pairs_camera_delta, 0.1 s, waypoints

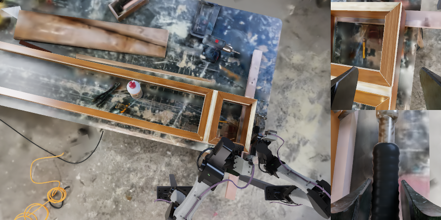R 533 143 1276, 15 -76 64, 98 22 3, 33. L 290 193 966, 76 3 65, -12 99 10, 73. Camera 1313, 0 -17 -99

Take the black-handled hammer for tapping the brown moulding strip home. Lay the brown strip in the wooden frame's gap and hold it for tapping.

R: position x=+19 y=+17 z=+14 rotation rx=-2.2 ry=+4.4 rz=+1.2 grip=-33 | L: position x=+0 y=+0 z=+0 rotation rx=-0.3 ry=-0.5 rz=-0.4 grip=+1
